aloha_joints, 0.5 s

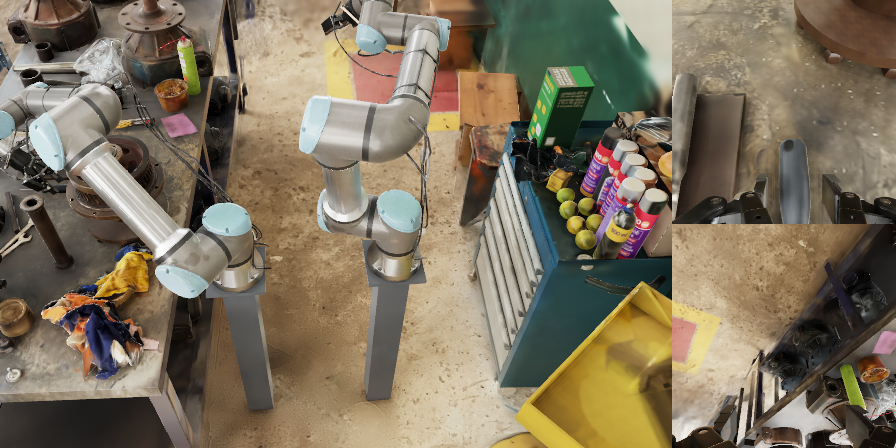R joints 72 -110 109 -123 -60 -35, 518 -108 435, 61 33 -72, -45 89 2, 88. L joints 142 -40 61 -85 -106 -30, 364 782 30, -4 -50 -86, -100 8 0, 48. Camera -1021 39 1317, 67 -6 -74, -9 -100 1
[2.483, -0.697, 1.070, -1.486, -1.854, -0.518, 0.55, 1.262, -1.915, 1.907, -2.145, -1.055, -0.611, 1.00]

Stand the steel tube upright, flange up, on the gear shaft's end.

[2.482, -0.720, 1.049, -1.446, -1.852, -0.521, 1.00, 1.262, -1.915, 1.907, -2.145, -1.055, -0.611, 1.00]
